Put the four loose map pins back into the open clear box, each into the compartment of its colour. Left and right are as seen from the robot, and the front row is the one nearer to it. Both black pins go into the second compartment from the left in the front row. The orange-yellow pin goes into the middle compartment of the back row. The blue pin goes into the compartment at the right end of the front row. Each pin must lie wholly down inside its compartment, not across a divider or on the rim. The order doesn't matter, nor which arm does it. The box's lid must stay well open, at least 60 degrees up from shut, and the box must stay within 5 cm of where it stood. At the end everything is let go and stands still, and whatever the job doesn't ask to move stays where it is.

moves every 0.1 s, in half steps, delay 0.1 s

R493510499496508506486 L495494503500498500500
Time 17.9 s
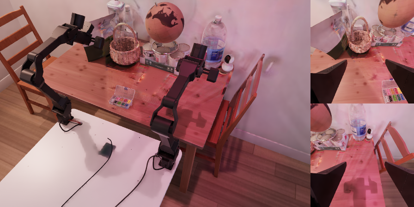C546 R553678476532560573591502459086 L421678539539562569588497453087

R486520498492516512487 L491486504500496500500
R469542495488526521485 L480468509500492500500
R459562493485532525489 L471454513500492500500
R447592489480540529482 L467452515500490500500
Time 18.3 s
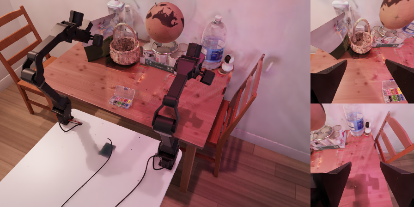C546 R548684475534568565585508448059 L418674540537562570590497456087

R443608487479546532492 L469454514500490500500
R441618488477550537480 L482470508500494500500
R446620488476550540493 L486480504500494500500
R449622490476552540480 L495492503
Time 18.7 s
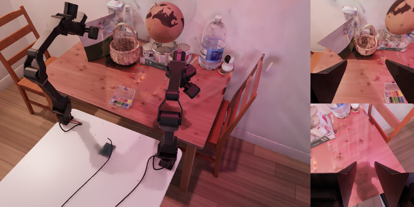C546 R537706473533584543561515423033 L413667543532562572592496461087

R452624491476552538493
R458620491477548537494
R465616492477548537507
R475596494480542533500
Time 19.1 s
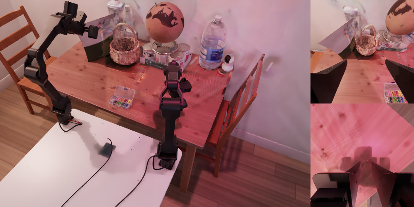C546 R528730472520596518526512404021 L413666543532562572592497462087

R482578495482538528500
R490550498488528521500
R493532499491522518500
R498512501495512509500
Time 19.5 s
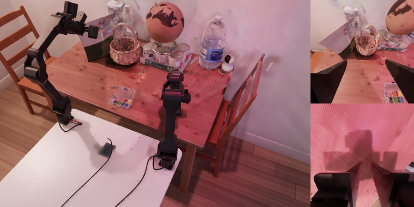C546 R525744471504600504501504400020 L413666543532562572592497462087

hold
hold
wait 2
R500506500500502500500
R500512500500504500500
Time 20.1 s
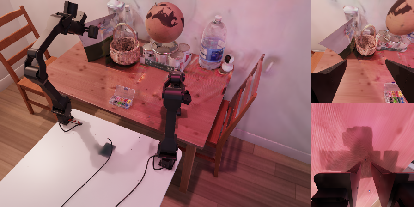C546 R525745471501600502498502400020 L413666543532562572593497462087

R498522496500510500500
R498526496499512498500
R498524496497510499500
R499522498498506501500
